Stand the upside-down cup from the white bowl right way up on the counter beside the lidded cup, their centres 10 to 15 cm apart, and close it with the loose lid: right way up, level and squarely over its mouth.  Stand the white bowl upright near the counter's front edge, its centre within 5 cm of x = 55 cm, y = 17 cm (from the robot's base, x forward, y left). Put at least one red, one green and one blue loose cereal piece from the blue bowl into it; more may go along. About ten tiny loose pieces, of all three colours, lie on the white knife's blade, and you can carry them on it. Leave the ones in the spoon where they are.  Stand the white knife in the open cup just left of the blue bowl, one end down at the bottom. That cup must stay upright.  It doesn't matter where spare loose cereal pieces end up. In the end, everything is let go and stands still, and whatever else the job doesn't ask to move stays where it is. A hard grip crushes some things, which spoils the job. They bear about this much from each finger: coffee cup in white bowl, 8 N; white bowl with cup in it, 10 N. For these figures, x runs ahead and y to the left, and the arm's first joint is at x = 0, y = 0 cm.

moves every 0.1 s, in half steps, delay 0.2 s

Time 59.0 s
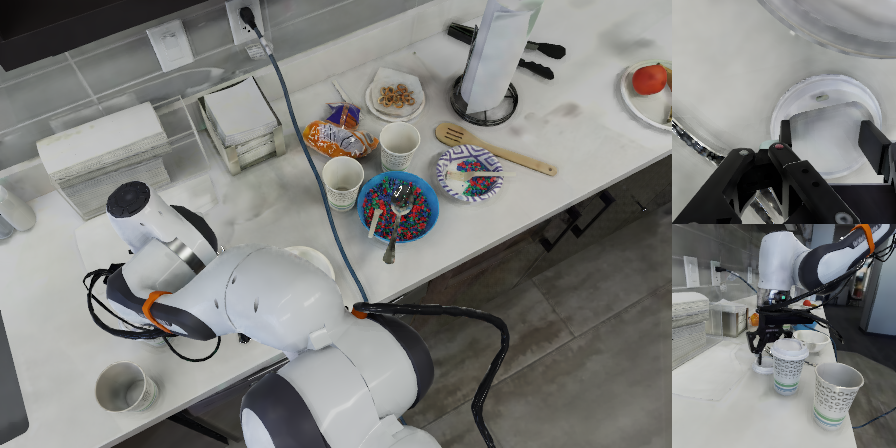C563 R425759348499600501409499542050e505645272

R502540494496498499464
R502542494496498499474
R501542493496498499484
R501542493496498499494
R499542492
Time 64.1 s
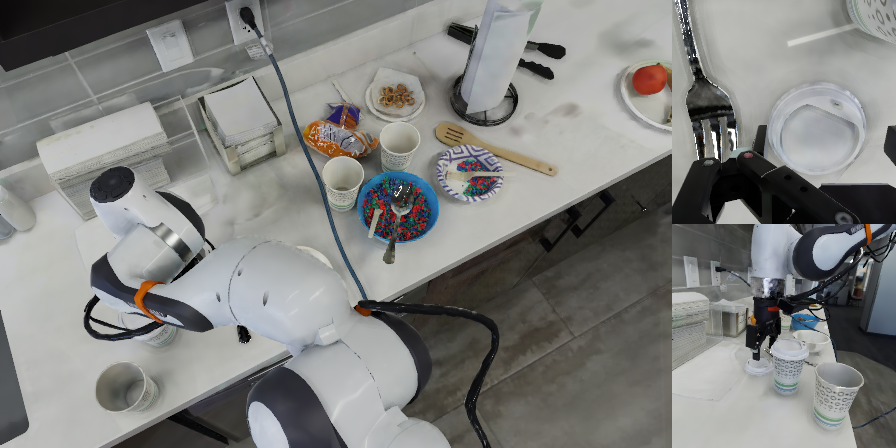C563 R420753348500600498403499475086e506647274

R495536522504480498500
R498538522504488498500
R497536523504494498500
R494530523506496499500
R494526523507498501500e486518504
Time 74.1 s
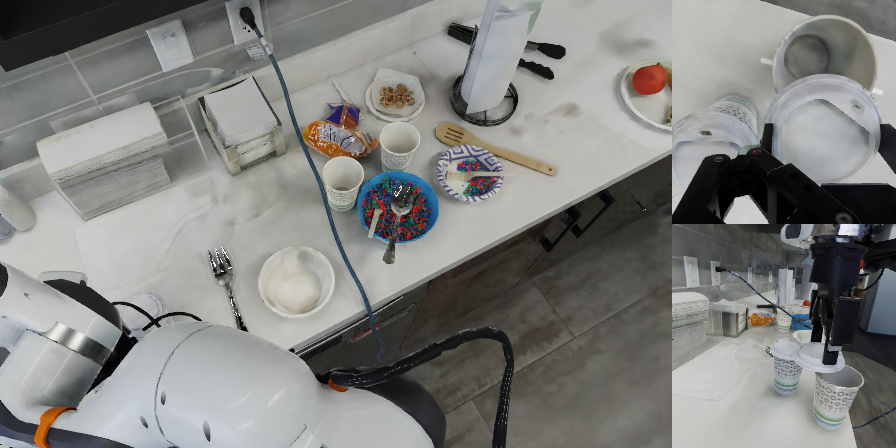C563 R404727297501600498427499432078e506622249

hold
hold
hold
hold
hold
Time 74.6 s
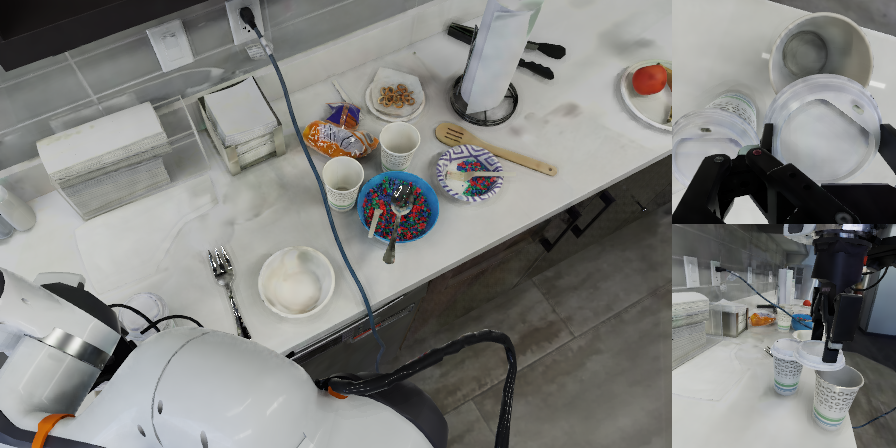C563 R404726297500600500426500433078e506621247

hold
R505504494
R511508486
R522512474
R530514467
R532512467
R529508474
R524508481
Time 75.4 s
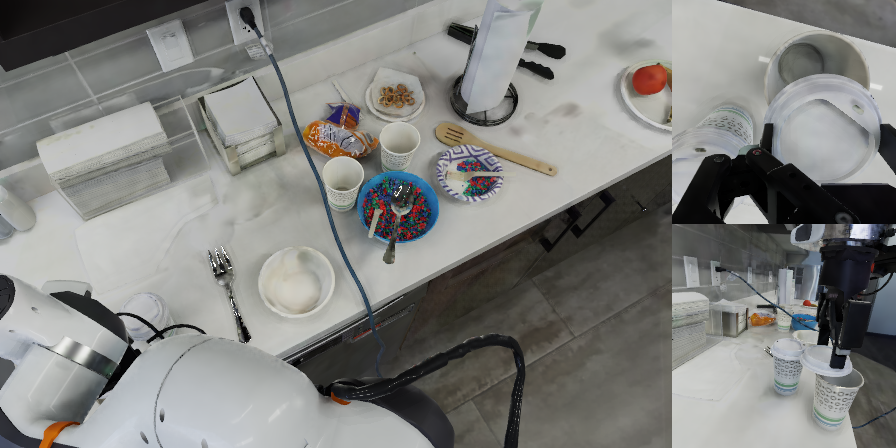C563 R406728294499600499425499434078e507620246

R518508484
R513510487
R512510489
R510508490
R505508494
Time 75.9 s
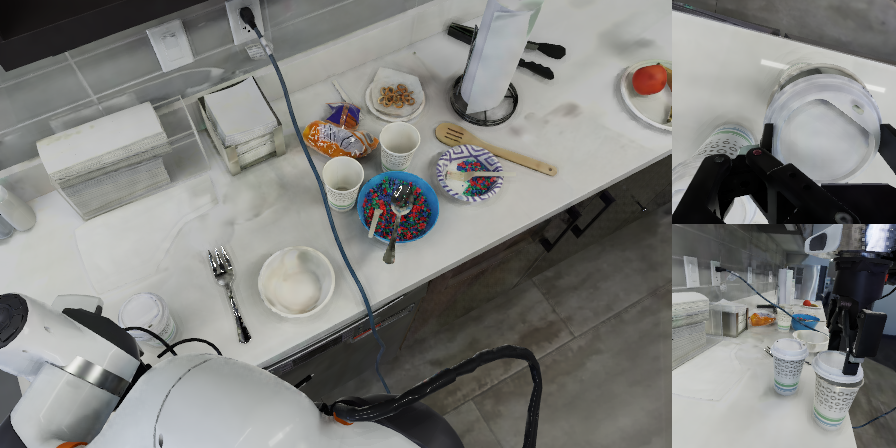C563 R409731290500600499425500434078e509617242

R503508497
R498504499
hold
hold
R497498503
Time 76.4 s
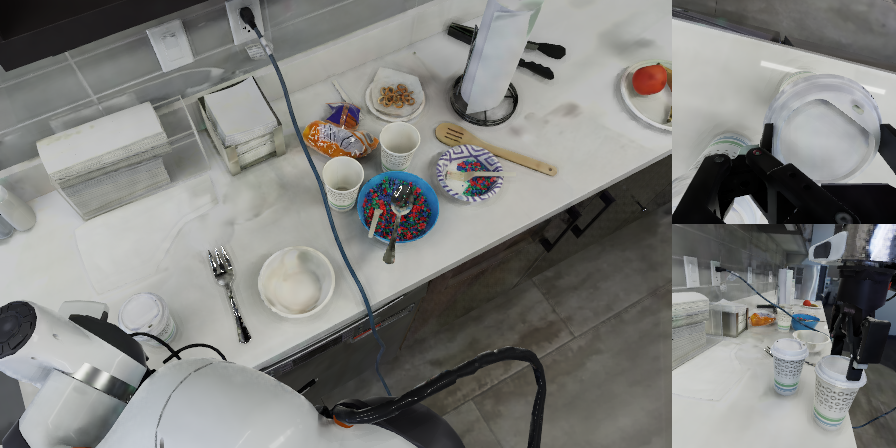C563 R411733288500600499425499434078e509617241

R497498503
R497498503
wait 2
R500498503501496498514
R500498503501496498510
R500498503501498498510
R500498503501498498505
hold
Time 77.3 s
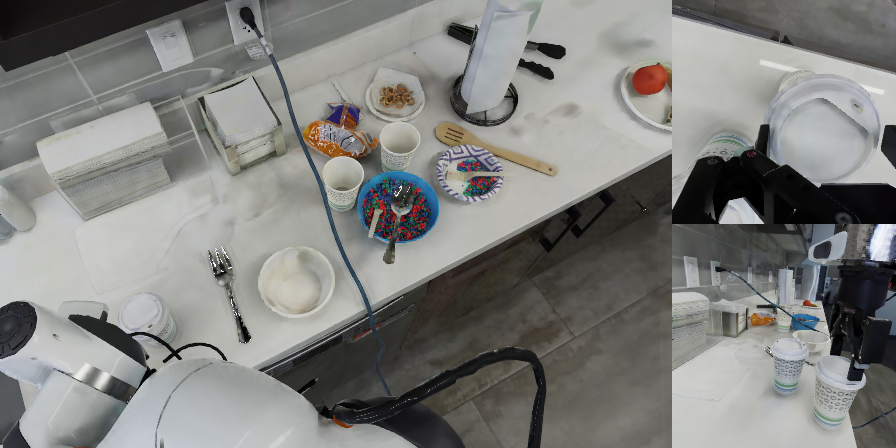C563 R411733289500600500426499433085e509617241

hold
hold
hold
hold
hold
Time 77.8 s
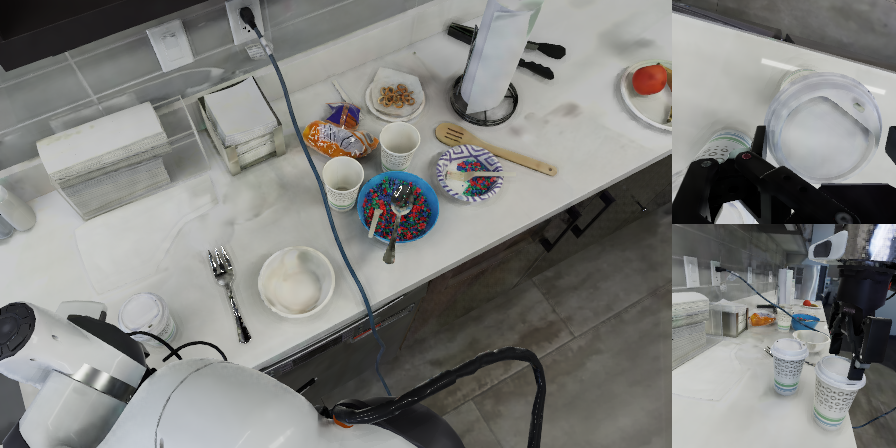C563 R411733289500600500426500433088e509617241

hold
R501494498
R501488498
R511472506500502500500
R523460513
R545454530500508500500
R563454539502512501500
R562462535502512501500
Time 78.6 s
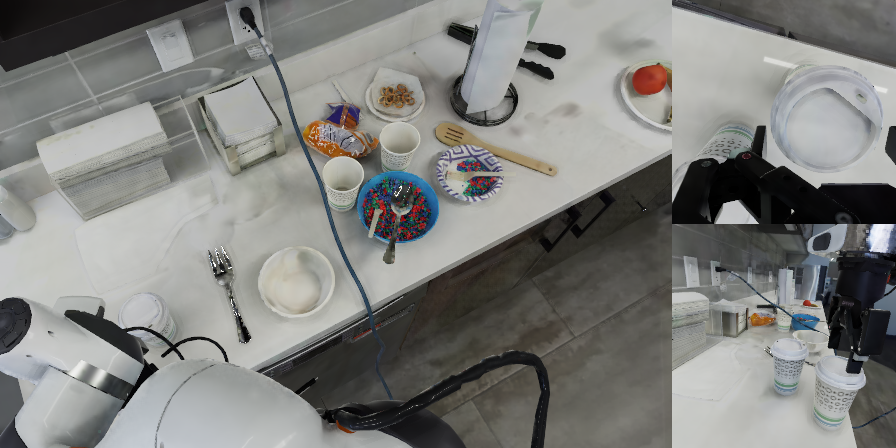C563 R411730291500600501426501433088e509616240

R572474536502514501460
R579486534503516500460
R585492539504518501460
R565496528503514503466
R566498533505516504476
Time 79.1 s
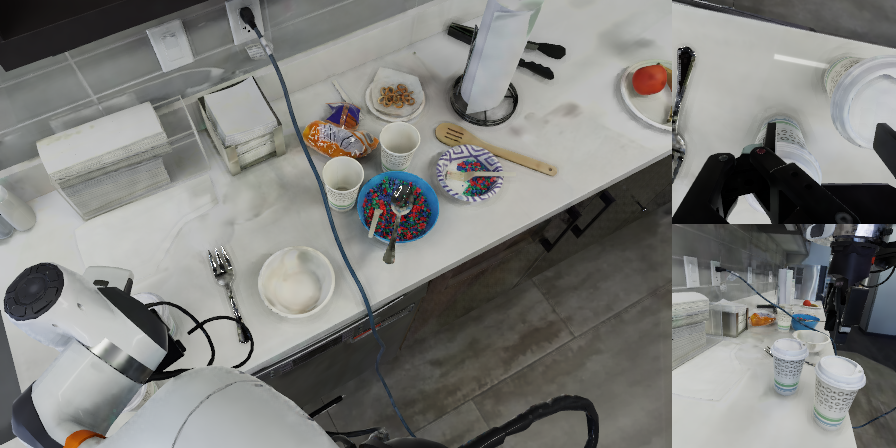C563 R422724300500600503421502439069e512613233

R566500539508520506485
R576502550511524506495
R561502540508518506500
R562502541508518506500
R564500542508520506500
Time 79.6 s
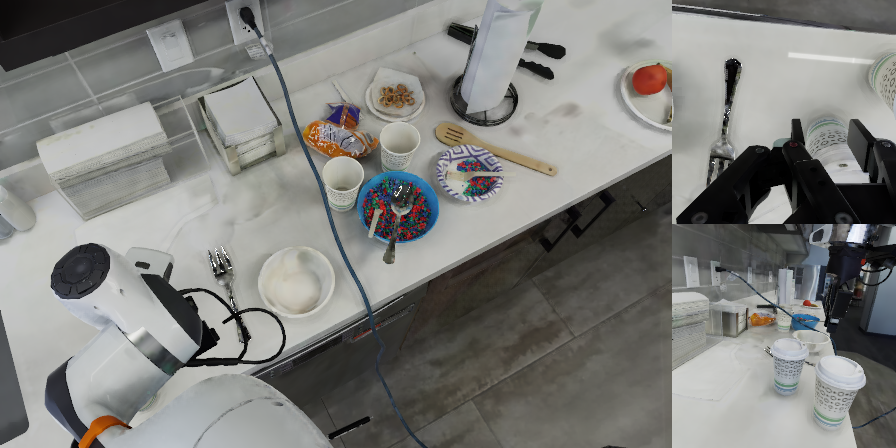C563 R435723308501600505415504447039e513611227

R573500550511524506500
R558502540508520506500
R559502541509520508500
R562502544509522508500
R573502550509524508500
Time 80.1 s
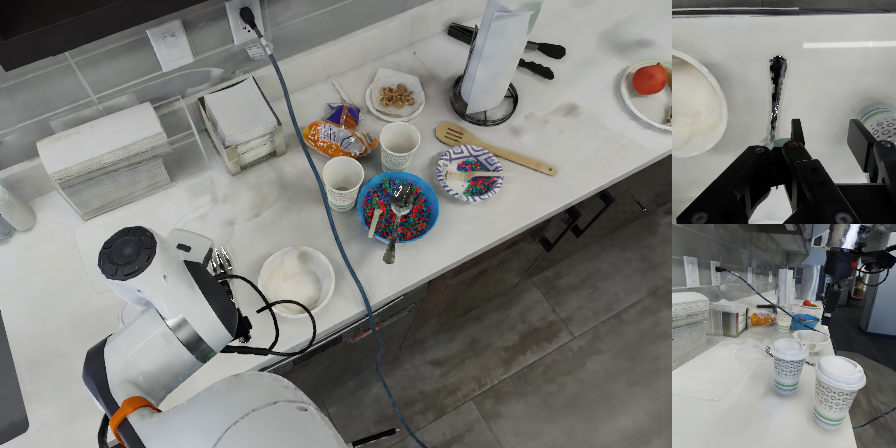C563 R447723317502600509410505457039e514610224

R558502540508522506500
R558502540509522508500
R561502542509524508500
R570502550511528506500
R556502539509522505500
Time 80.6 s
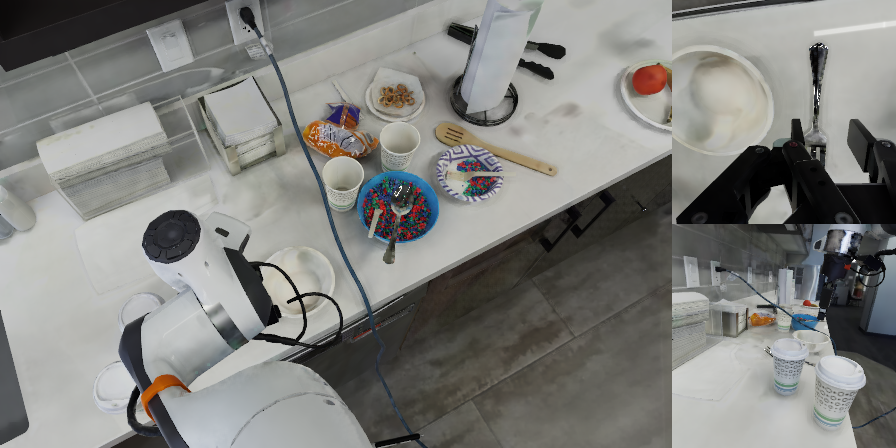C563 R458723325501599513406506467039e515610224

R559504541509522505500
R563504547511524506500
R574504555512526505500
R560506544510522503500
R561508545510522503500
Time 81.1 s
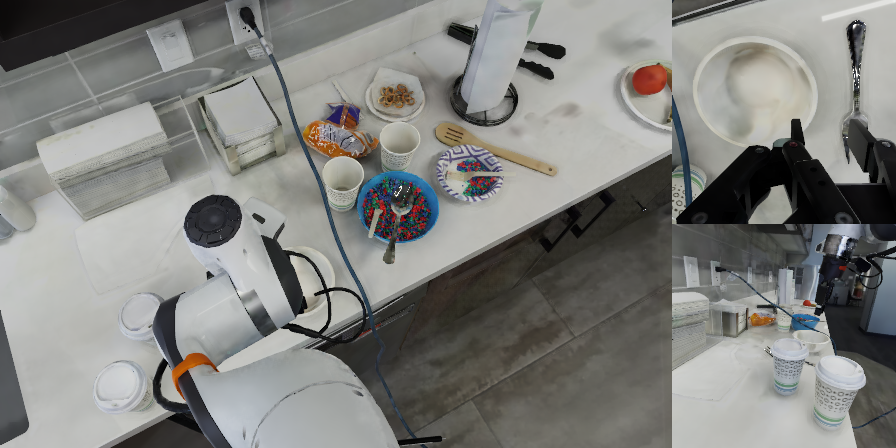C563 R470722333501599516402505479039e517610225

R560512550509522505500
R569514557511524506500
R554516547508520506500
R555520550508520506500
R555522556508520506500
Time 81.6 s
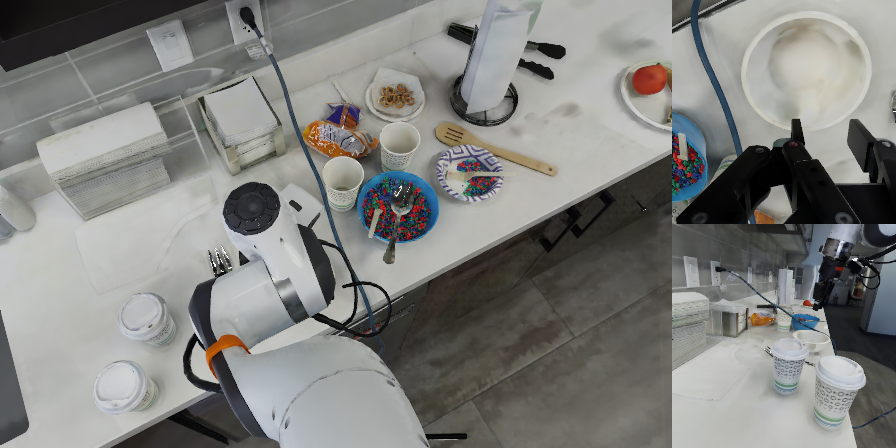C563 R483721342504598521401506491039e519610226

R563522565508522506500
R546520554506518508500
R548524558506518508500
R551526560506518508500
R562530567508518506500
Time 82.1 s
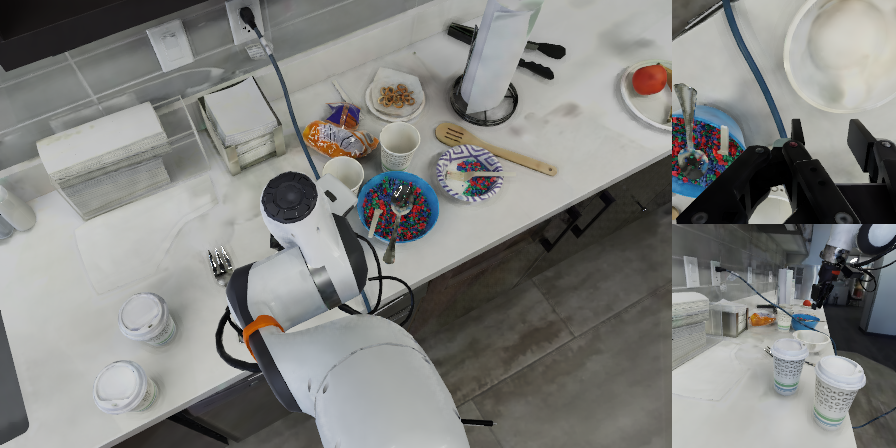C563 R495723349506597524400505502039e523611231

R547526557506514508500
R548530558506516508500
R551530560506516508500
R556532564508518506500
R547530557505514507500
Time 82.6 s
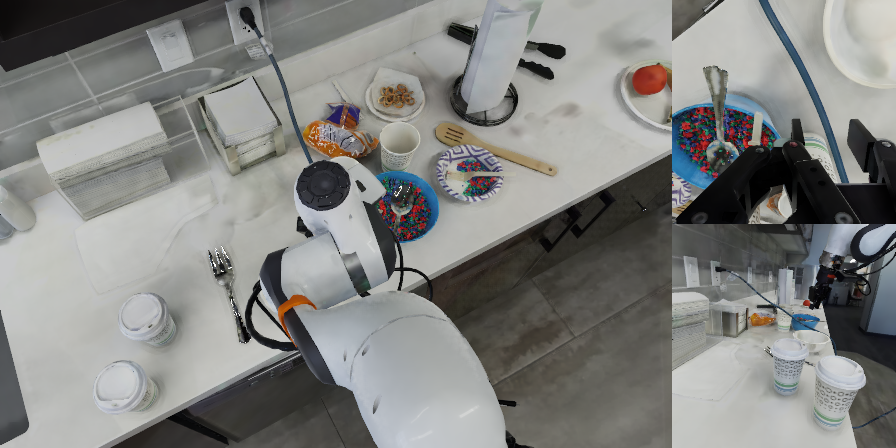C563 R506726358507596526401504510039e527613237

R540530552505514507500
R533526548505512507500
R530524543505512507500
R525522539505510507500
R522522533506510505500
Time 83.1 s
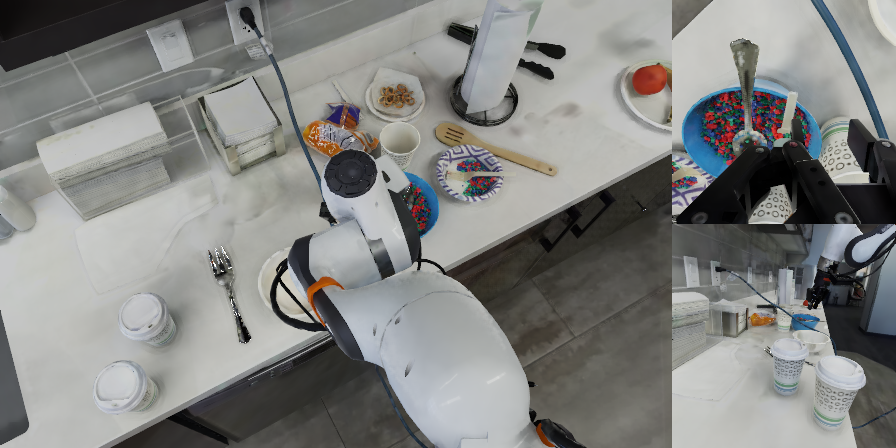C563 R515729365508596527402504517039e532616243

R517522530506508505500
R512520526505508504500
R511520525503506505500
R511520525503506505500
R512520523503506505500
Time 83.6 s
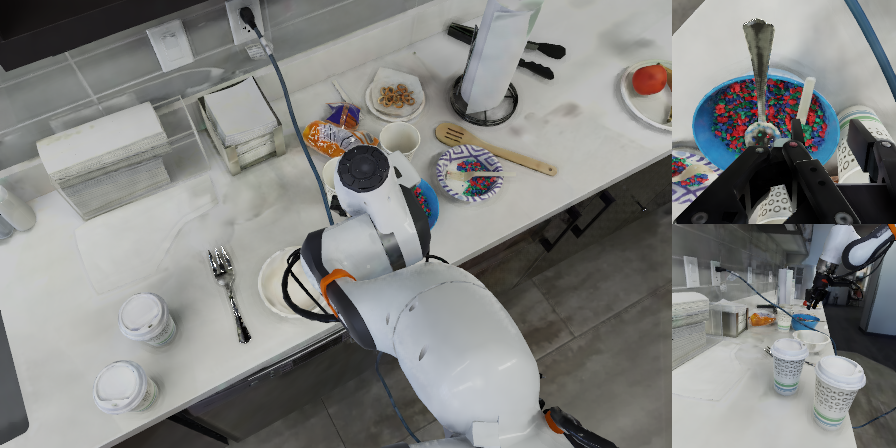C563 R520730369509595529402503521039e534617246

R509520520503506505500
R504518517503504505500
R501516514503504505500
R500516513505504504500
R498516512505504504500
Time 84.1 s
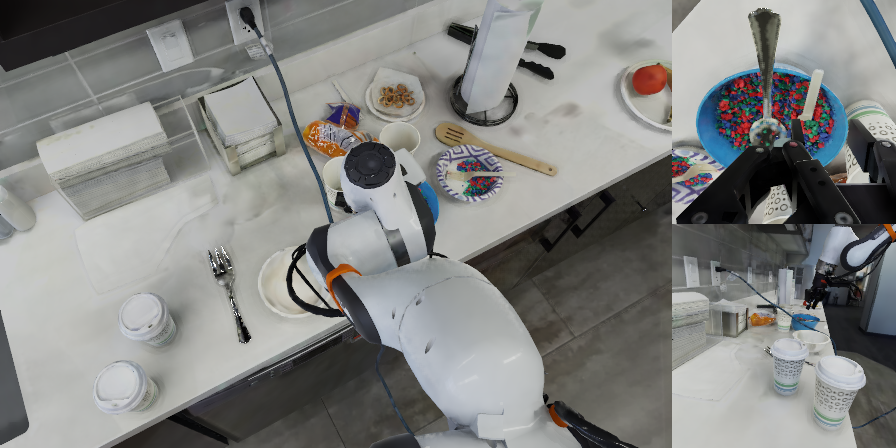C563 R522730371509595529403502522039e535618247

R498516512503504503500
R498516509
R498512506
R498506506
R497500503
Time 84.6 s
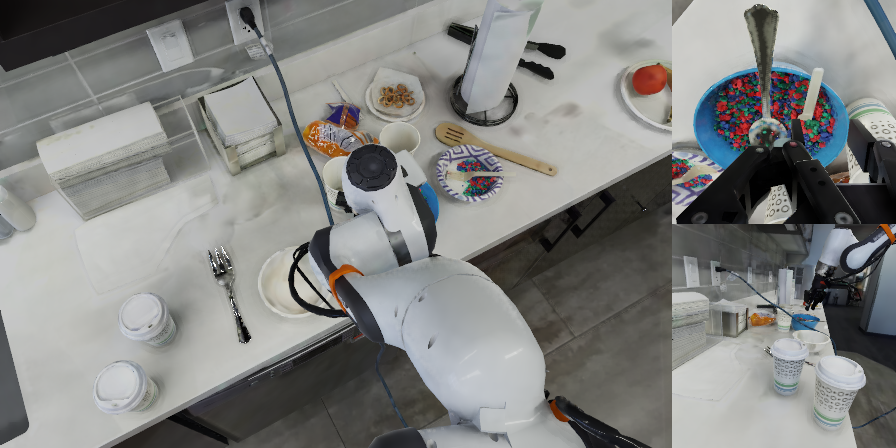C563 R522732372508595530403501524039e535619248

R497496500
R497496500
R498496499
hold
R503498497
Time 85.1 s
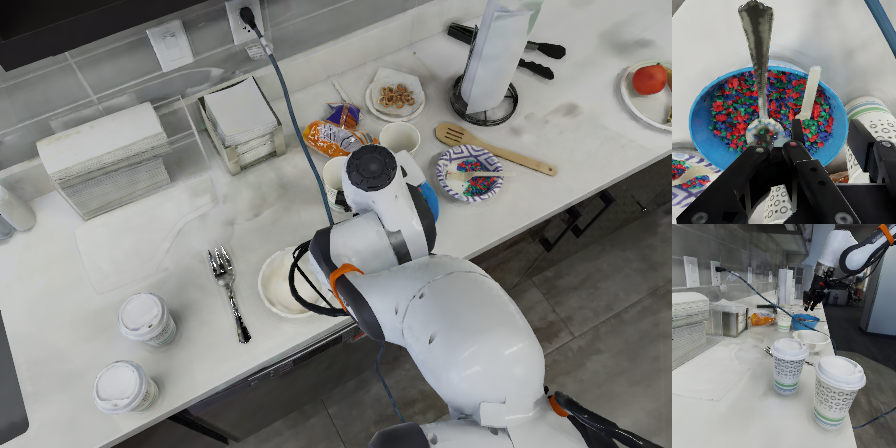C563 R521733373508595530403500524039e536619249

R504500495
R502498494
R501498496
R501498496
R501498496
R500508487500500500484
R499516479500500500484
R496534463500500500488
R495548452
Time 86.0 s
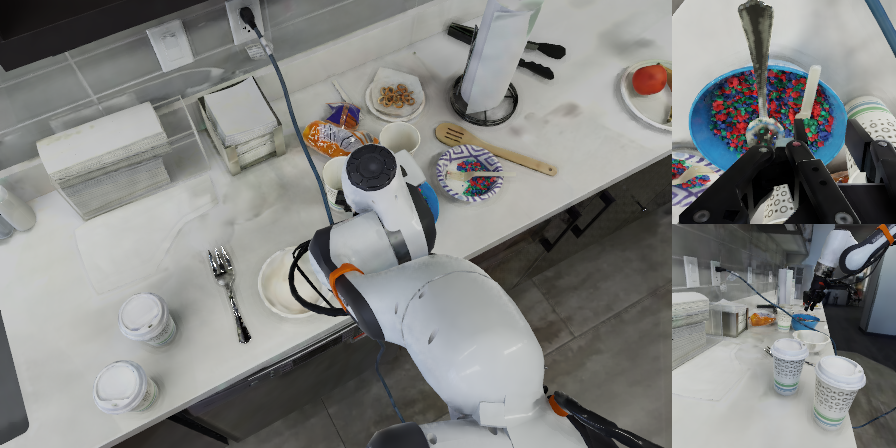C563 R521733372508595530403500524031e535619249

R498554462
R499556476
R500544490
R497538503
R495526506
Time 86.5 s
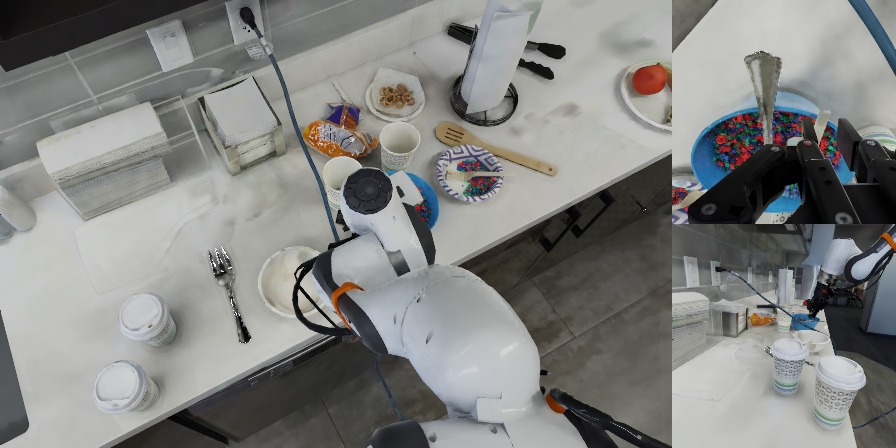C563 R522741367509595529403502524023e535620250

R494518508
R494510508
R494508508
R494506508502502504476
R494506508502502504476
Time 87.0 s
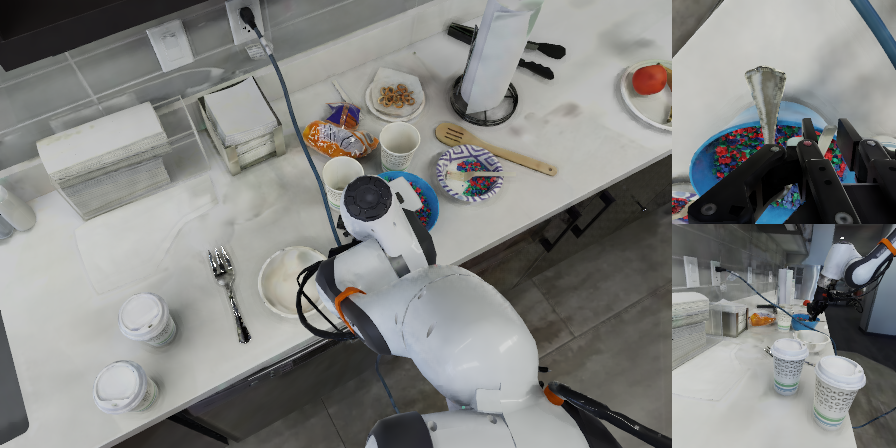C563 R522744366509595529403502524023e536621251

R495506506502500504480
R496506505502500501490
R497506503502500501491
R499506502500500500491
R499504502499500502491
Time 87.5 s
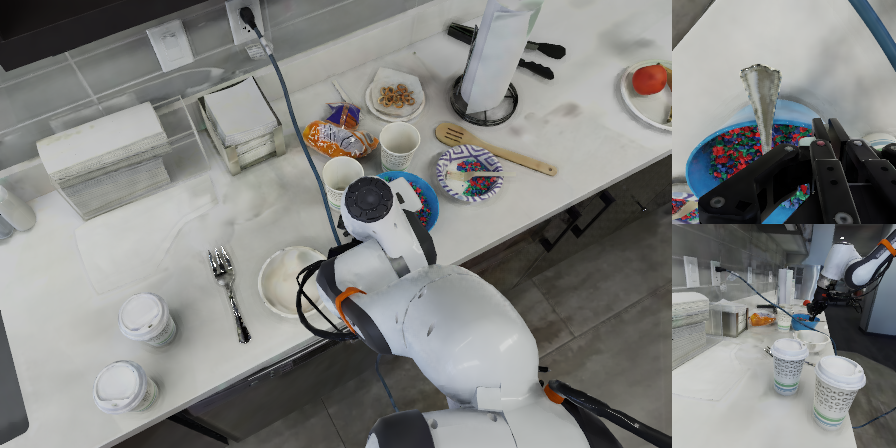C563 R521744367508595530403500525008e536621251

R497504500
R497504500
R497504500
R498504499
R498500499
R498496499
R498484499
R498474499
R498462499
R500450497
R501434496
R504420493
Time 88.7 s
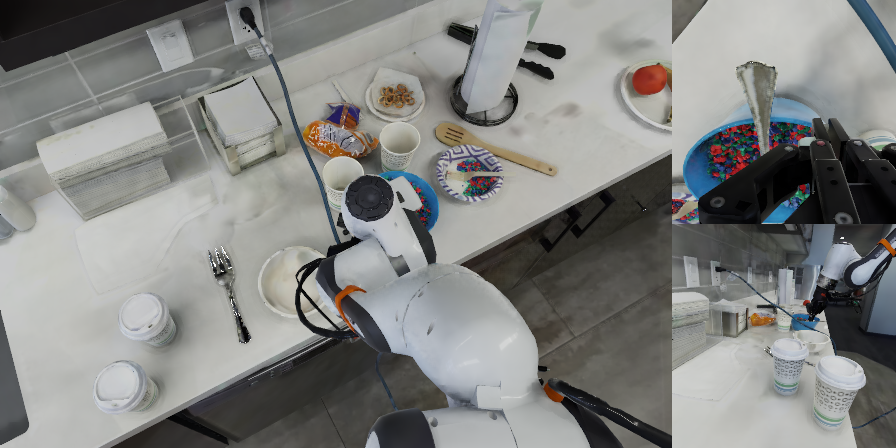C563 R521744368507595530403499526008e536621252

R506408489
R509404486
R510416482
R512430479
R511452478
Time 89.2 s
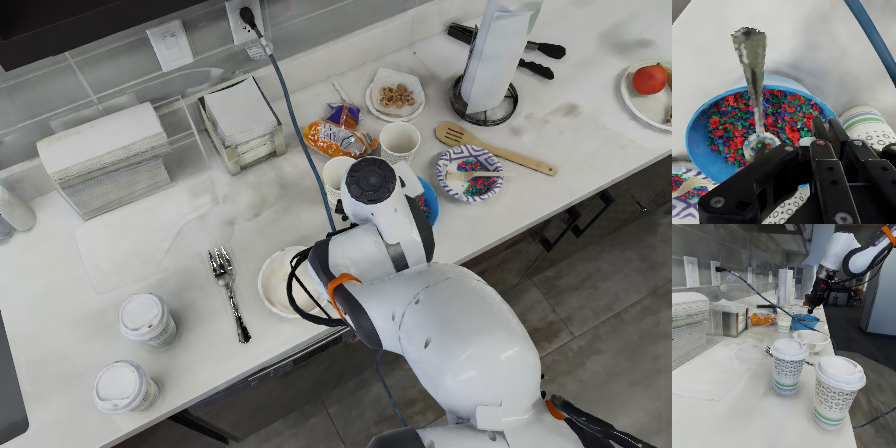C563 R520734370506595531403498525008e535619248

R511468478
R511478478
R511480478
R511480480
R510482482
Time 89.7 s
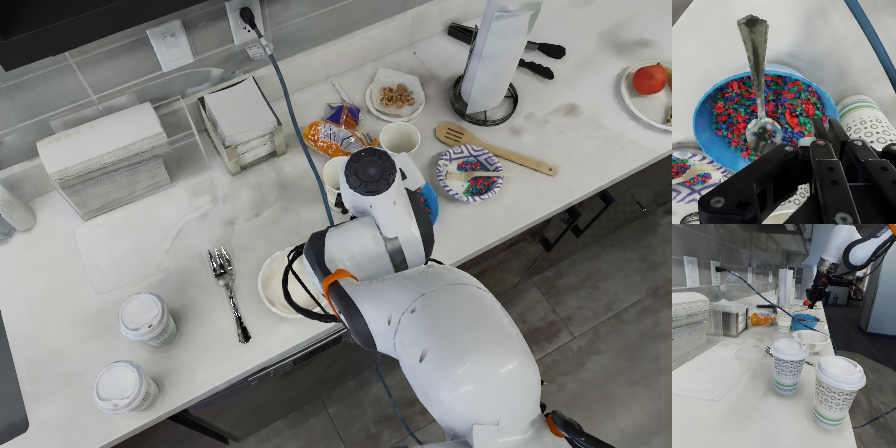C563 R520729370507595531403498525008e533617245

R507486485
R503492487
R500500490
R499502494
hold
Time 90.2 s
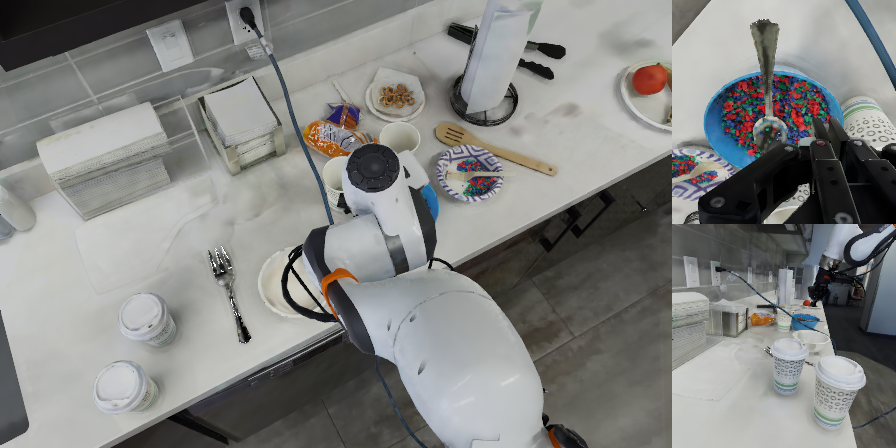C563 R521726367508595530403500525008e533615242

R500502503
R501500506
R501500506
R498500506
R498500506
R498500506
R498500506
R498500506
R496500502503498500491
R494498498506498499491
R493498486510494498491
R492498472513492497491
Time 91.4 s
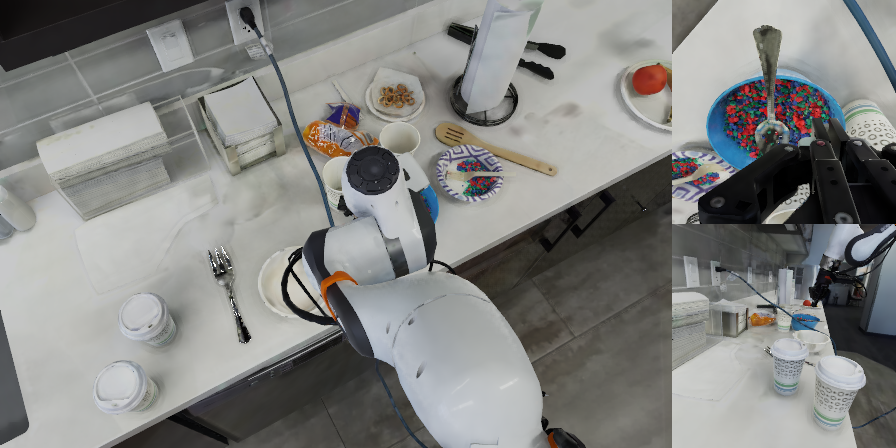C563 R521726367508595530403500525008e532615241

R494496451515484494491
R498492433516480493491
R502492416515470494491
R505490406515464494491
R511492402512460495491
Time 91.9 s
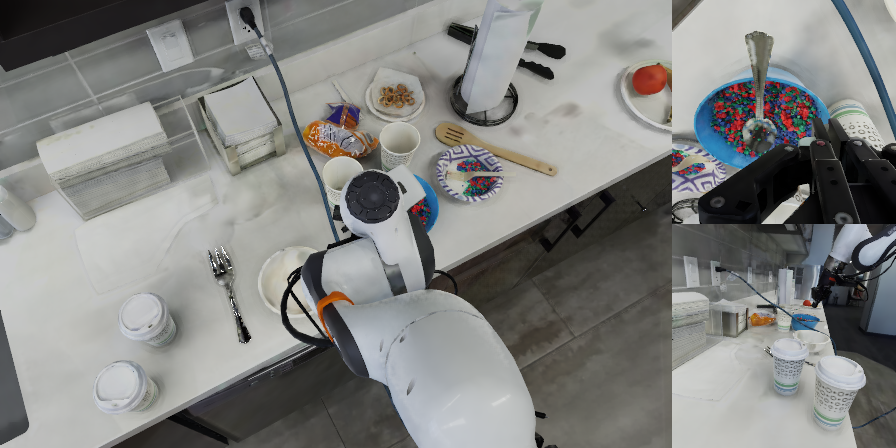C563 R518726363504593538401498516008e530613237

R514492421511468493491
R511492424509466492491
R505492444506474492491
R498496439505466494491
R495498431507458495491
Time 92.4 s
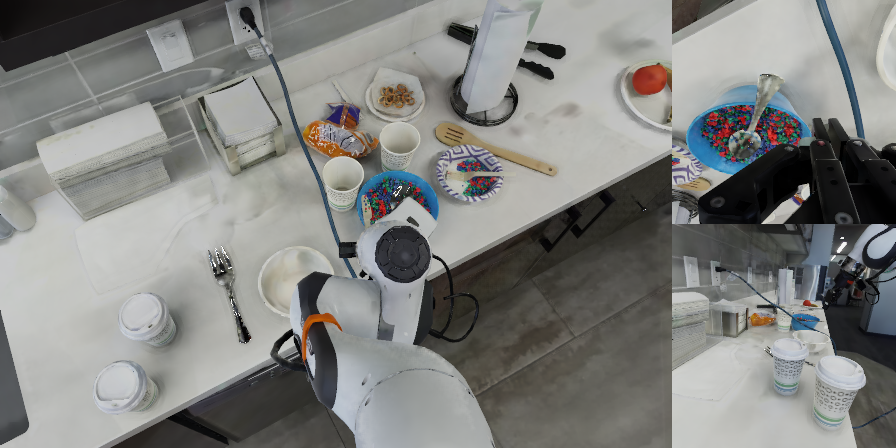C563 R519726351496590543400497497008e523609226

R487504425505448497491
R480506421503444497491
R466508425498442496491
R456510430498442496491
R450512438497442497491
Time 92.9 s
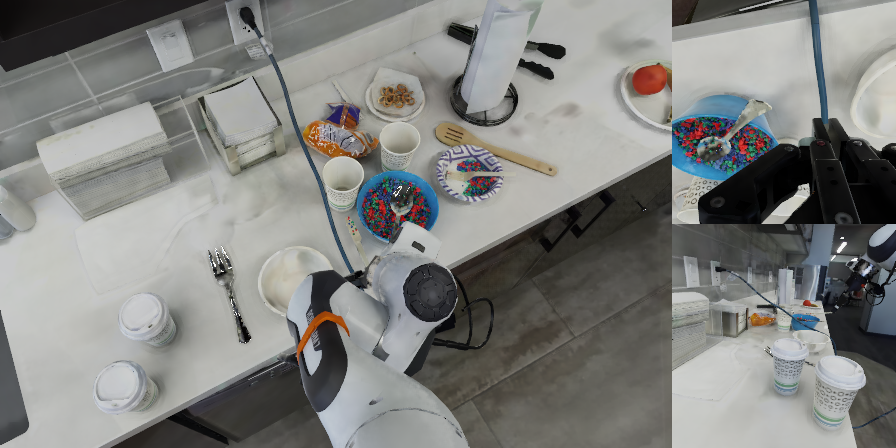C563 R518728339485589542405500468008e521608217

R446516440497444497491
R451520446493450496491
R454522452491454495491
R461522463486462491491
R469524472485468487491
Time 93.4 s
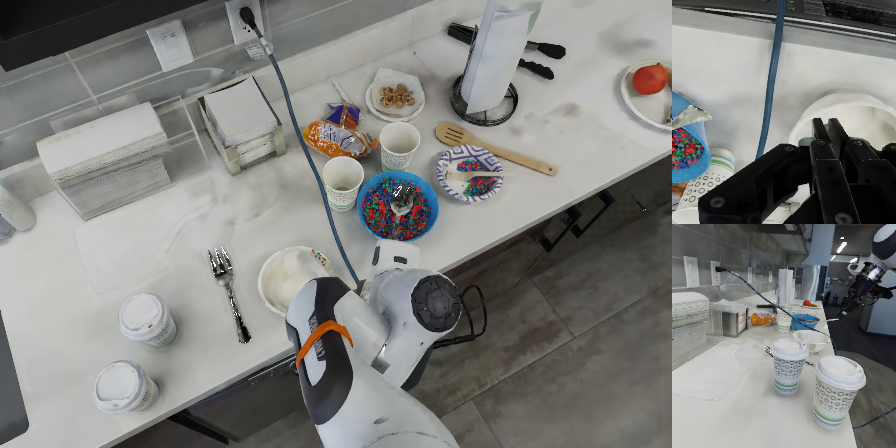C563 R510732329475591533422501438008e521608213

R477524484481478482491
R478524495478488479491
R479518506475494477491
R483514514475498477491
R487504523475500477491
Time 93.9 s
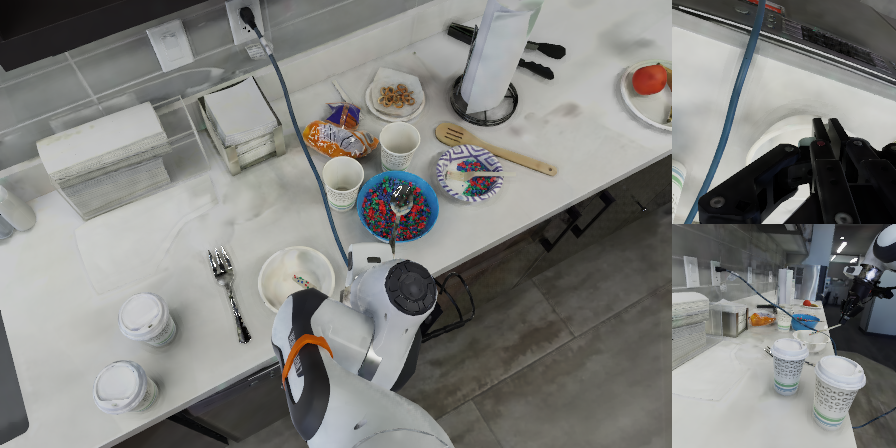C563 R505736323479596521433501426008e521608215

R490498525475502477491
R490490525475504474491
R490486528475504474491
R490484528475504474491
R490482528475504474491
